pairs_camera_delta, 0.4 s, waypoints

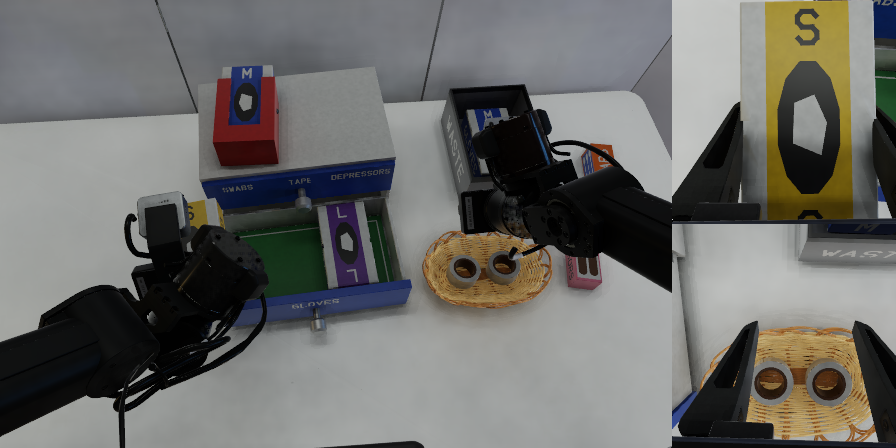R 201 -23 659, -1 -7 100, 99 -10 0, 60. L -168 35 599, -16 -36 92, 98 -20 9, 68. Camera 686, 0 -47 -88

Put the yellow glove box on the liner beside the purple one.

R: position x=+156 y=-33 z=+30 rotation rx=+8.4 ry=+2.2 rz=+5.6 | L: position x=+56 y=-15 z=+20 rotation rx=+1.9 ry=+1.2 rz=+3.2 grip=-11
